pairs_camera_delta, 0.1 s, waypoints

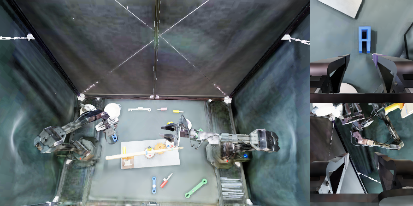R 42 162 1001, -97 -11 21, -23 64 -73, 44. L -301 191 1221, 13 62 78, -87 45 -21, 43. Camera 1256, 2 -45 -90

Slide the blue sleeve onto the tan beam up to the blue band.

R: position x=+24 y=-37 z=+40 rotation rx=-7.2 ry=+2.5 rz=+9.6 grip=-1 | L: position x=-8 y=+7 z=+6 rotation rx=-1.1 ry=-1.7 rz=+0.5 grip=+1
